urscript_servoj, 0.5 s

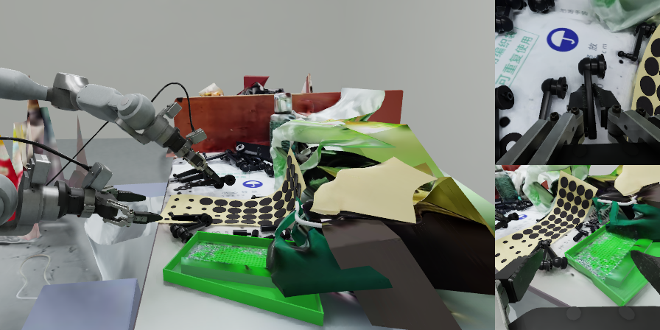R joints -77 50 52 118 43 -35 -14, 539 -329 129, 92 26 -30, 27 -96 -2, 100. L joints -12 -70 51 -76 -117 13 -62, 732 26 46, 70 -4 -72, 11 -98 16, 9. Camera 519 -1175 505, 23 92 -32, 97 -25 0
servoj([-1.3449, 0.8691, 0.9068, 2.0655, 0.7542, -0.6121, -0.2423]) # right
rq_move(0) # right
servoj([-0.2142, -1.2218, 0.8938, -1.3338, -2.0486, 0.2356, -1.0770]) # left
rq_move(231) # left

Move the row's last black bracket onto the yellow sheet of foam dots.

servoj([-0.1593, -1.2260, 0.8851, -1.3270, -1.9972, 0.2244, -1.0583]) # left
rq_move(255) # left
